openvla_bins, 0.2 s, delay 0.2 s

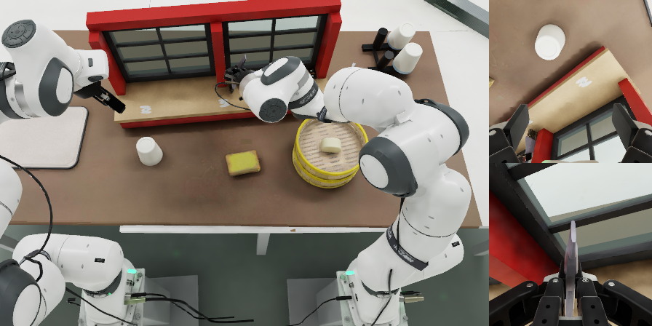R -20 -304 1223, -26 -52 81, 94 6 34, 11. L -364 -165 1027, 16 22 96, -81 -53 26, 88. Camera 1135, -1 -42 -91

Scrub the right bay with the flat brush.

149 128 127 128 128 128 1 128 128 128 128 128 128 255
